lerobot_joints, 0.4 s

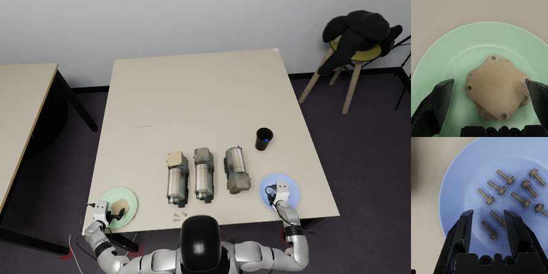R joints 5 -66 -15 -7 74 50 -4, 263 -329 40, 63 -4 -78, -9 -100 -2, 34. L joints -1 72 13 39 -42 11 -56, 263 403 41, 75 -21 -62, -26 -97 2, 81. Camera -86 -8 1174, 52 -2 -85, -7 -100 -2
{"right_j1.pos": 4.8, "right_j2.pos": -65.8, "right_j3.pos": -15.0, "right_j4.pos": -7.2, "right_j5.pos": 74.1, "right_j6.pos": 50.1, "right_j7.pos": -4.1, "right_grip.pos": 41, "left_j1.pos": -0.6, "left_j2.pos": 72.0, "left_j3.pos": 12.9, "left_j4.pos": 39.1, "left_j5.pos": -41.7, "left_j6.pos": 11.2, "left_j7.pos": -55.5, "left_grip.pos": 99}

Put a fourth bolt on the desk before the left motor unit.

{"right_j1.pos": 5.2, "right_j2.pos": -66.2, "right_j3.pos": -15.9, "right_j4.pos": -6.9, "right_j5.pos": 74.3, "right_j6.pos": 50.1, "right_j7.pos": -4.1, "right_grip.pos": 42, "left_j1.pos": -0.6, "left_j2.pos": 72.0, "left_j3.pos": 12.9, "left_j4.pos": 39.1, "left_j5.pos": -41.7, "left_j6.pos": 11.2, "left_j7.pos": -55.5, "left_grip.pos": 100}
